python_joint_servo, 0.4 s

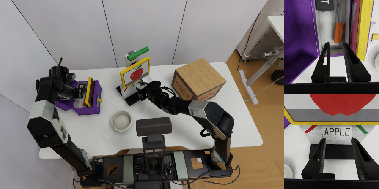R joints 50 113 -74 -15 -17 8, 377 42 148, 78 47 -41, 53 -85 2, 47. L joints 8 102 -98 64 -1 9, 335 383 145, 34 -1 -94, -1 -100 0, 25. Camera -85 49 829, 52 -1 -86, -5 -100 -2
right.servo_j([0.871, 1.972, -1.289, -0.257, -0.289, 0.133])
right.gripper.move(0.047)
left.servo_j([0.136, 1.786, -1.713, 1.111, -0.021, 0.156])
left.gripper.move(0.025)

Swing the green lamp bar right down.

right.servo_j([0.899, 1.762, -1.416, -0.078, -0.325, 0.101])
right.gripper.move(0.024)
left.servo_j([0.441, 1.595, -1.827, 1.187, -0.272, 0.268])
